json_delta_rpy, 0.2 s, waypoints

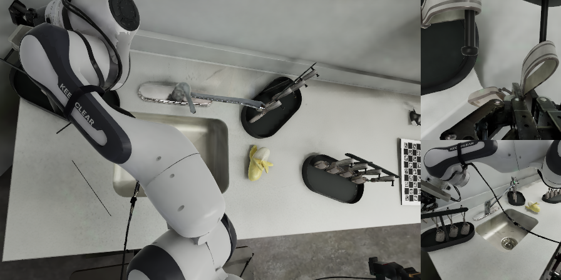R 812 392 312, 21 63 -75, 32 69 66, 10. Camera 441 204 1018, 15 -36 -92, -4 -93 36

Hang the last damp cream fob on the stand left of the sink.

{"arm": {"position": {"x": 0.3, "y": -0.5, "z": 4.3}, "rotation": {"roll": -0.2, "pitch": -0.4, "yaw": -0.5}, "grip": 0.00}}
